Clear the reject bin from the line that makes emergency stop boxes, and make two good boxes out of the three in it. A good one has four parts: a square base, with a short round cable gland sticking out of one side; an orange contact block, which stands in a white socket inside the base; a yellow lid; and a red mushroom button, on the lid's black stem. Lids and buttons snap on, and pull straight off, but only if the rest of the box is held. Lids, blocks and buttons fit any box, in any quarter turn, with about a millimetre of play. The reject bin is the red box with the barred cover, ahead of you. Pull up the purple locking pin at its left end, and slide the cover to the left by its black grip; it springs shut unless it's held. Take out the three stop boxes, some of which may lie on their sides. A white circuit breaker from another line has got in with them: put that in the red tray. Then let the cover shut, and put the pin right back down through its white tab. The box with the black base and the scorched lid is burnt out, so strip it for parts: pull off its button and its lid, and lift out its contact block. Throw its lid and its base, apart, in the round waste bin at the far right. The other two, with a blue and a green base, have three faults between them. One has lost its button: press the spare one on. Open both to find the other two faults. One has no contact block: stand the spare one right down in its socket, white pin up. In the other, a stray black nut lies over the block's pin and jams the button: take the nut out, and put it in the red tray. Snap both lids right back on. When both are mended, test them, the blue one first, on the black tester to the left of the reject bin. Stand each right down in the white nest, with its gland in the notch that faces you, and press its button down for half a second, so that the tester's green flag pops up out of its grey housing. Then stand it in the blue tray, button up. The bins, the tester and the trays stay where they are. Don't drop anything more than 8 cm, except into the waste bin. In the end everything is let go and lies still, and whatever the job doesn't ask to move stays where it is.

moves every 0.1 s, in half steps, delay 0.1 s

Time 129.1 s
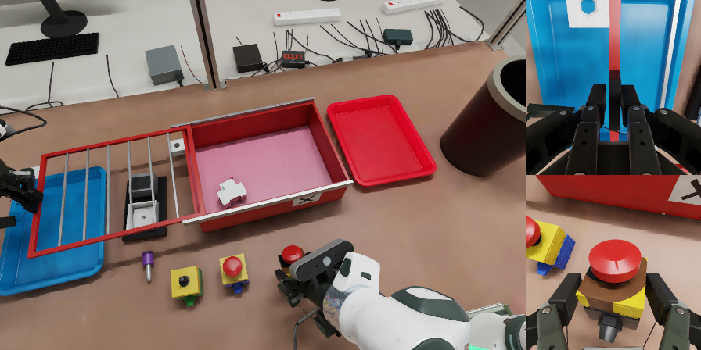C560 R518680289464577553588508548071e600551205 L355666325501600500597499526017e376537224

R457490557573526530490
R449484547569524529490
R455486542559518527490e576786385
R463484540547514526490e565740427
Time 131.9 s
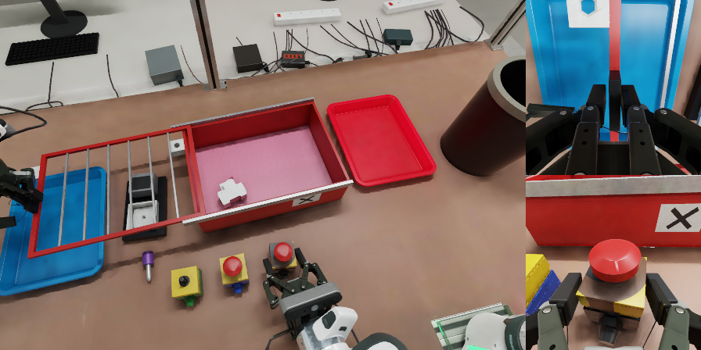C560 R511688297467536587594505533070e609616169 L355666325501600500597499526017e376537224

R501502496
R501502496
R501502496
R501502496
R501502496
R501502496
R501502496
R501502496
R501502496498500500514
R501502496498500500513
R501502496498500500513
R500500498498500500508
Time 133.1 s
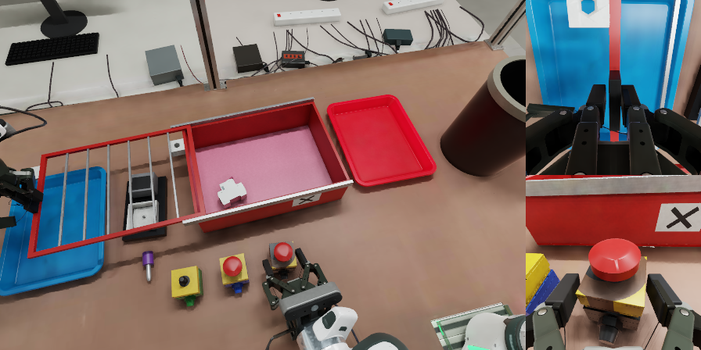C560 R511688297467536587594505533079e609616169 L355666325501600500597499526017e376537224

R498494500
R498490501
R498490501
R498490501
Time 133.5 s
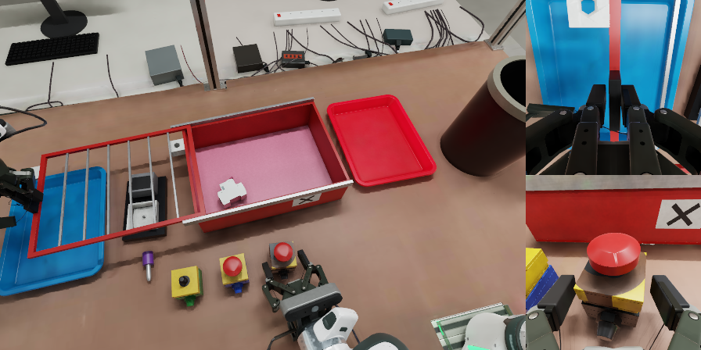C560 R512689297467537587594504534082e609616169 L355666325501600500597499526017e376537224

R500492500
hold
R504500499
R510488484
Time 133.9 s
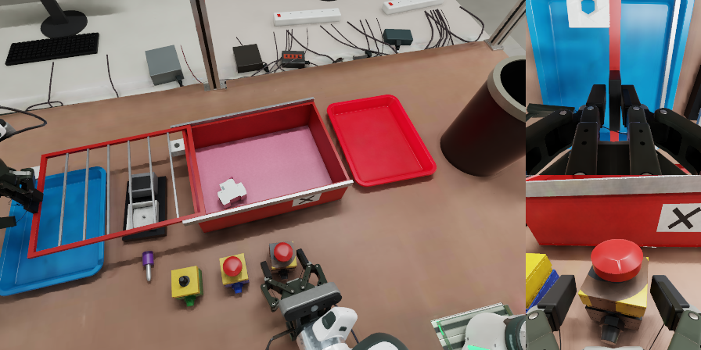C560 R511688297467536587594505534082e609616169 L355666325501600500597499526017e376537224

R515474471
R521448458495506497500
R529428449491512494500
R527416465482522489500
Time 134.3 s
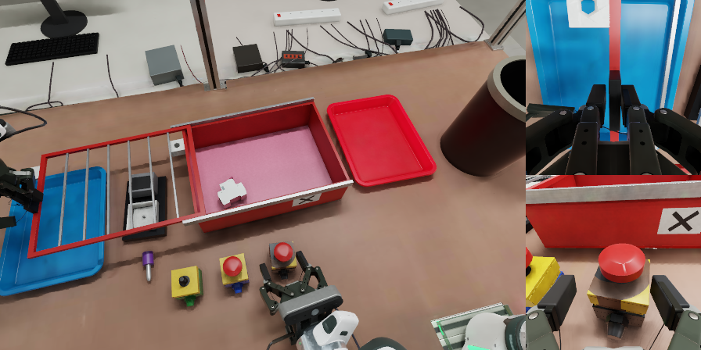C560 R510683294467536587594507533082e611613169 L355666325501600500597499526017e376537224

R520418484473530485500
R507424512465536483500
R492430531461540484500
R471442544458540486500
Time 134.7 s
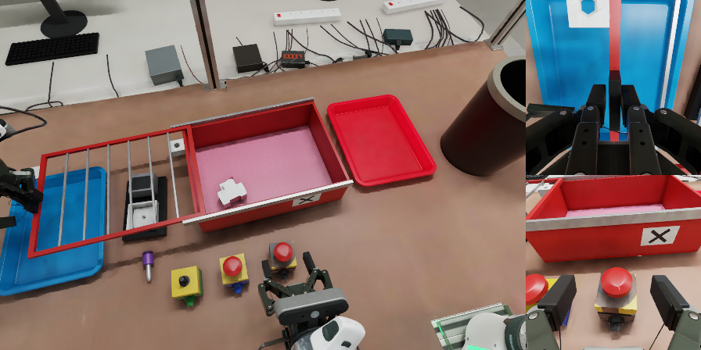C560 R513668293481545587598505518082e613598169 L355666325501600500597499526017e376537224

R452450554458540488500
R438458559457538489500
R432462559459538492500
R444476536470524495500
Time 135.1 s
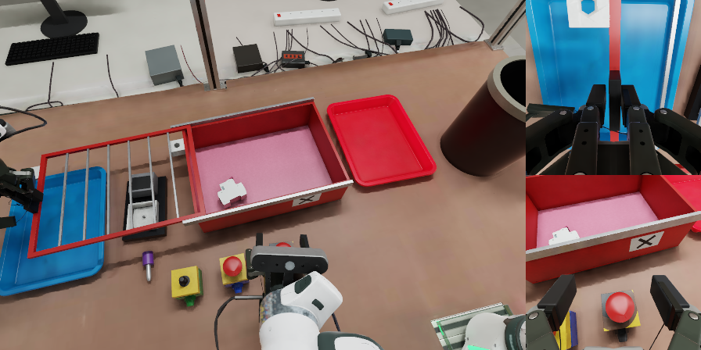C560 R510659303502562578600502495082e598582180 L355666325501600500597499526017e376537224

R442482533472524497500
R443484529472526497500
R440486537470532497500
R431488547467534500500
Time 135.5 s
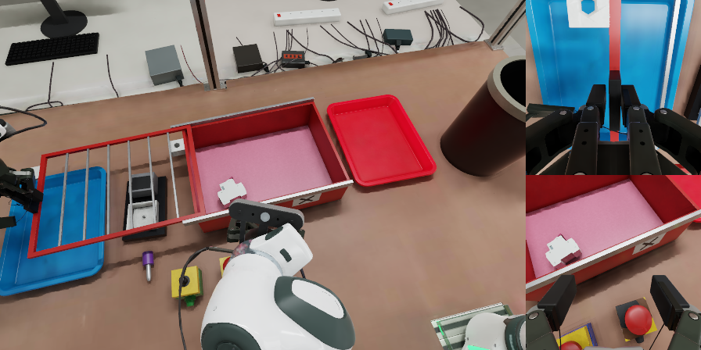C560 R504656311514573567598500479082e584575194 L355666325501600500597499526017e376537224

R423496553464536504500
R421504553461540507500
R419514546460540511500
R416522541462540513500
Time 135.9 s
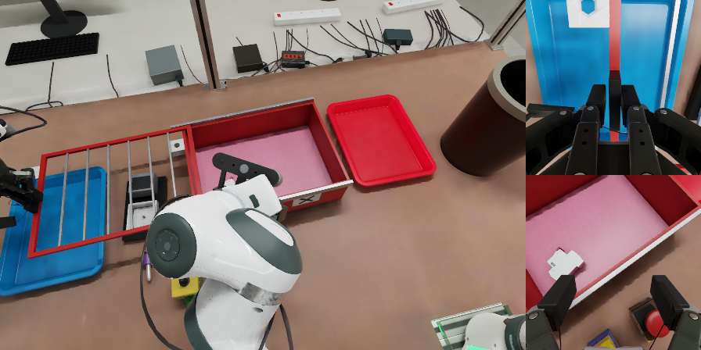C560 R498653323525582551592496461082e572573213 L355666325501600500597499526017e376537224

R414532539464540514500
R415542535466540514500
R418556533466540514500
R419568536468538515500
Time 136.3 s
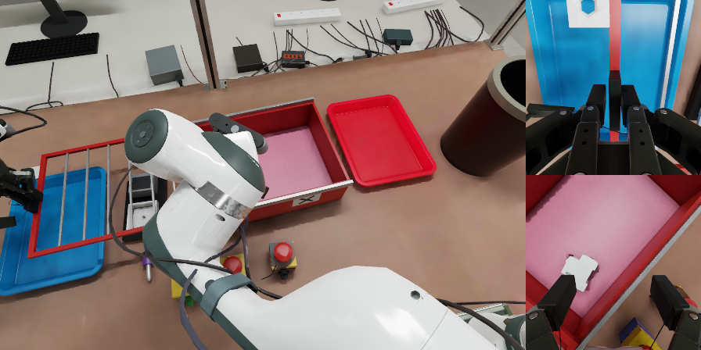C560 R490656333527592529581495442082e563575236 L355666325501600500597499526017e376537224

R426586533472538514500
R431602530474536514500
R440612516476536515500
R449612506476534515500
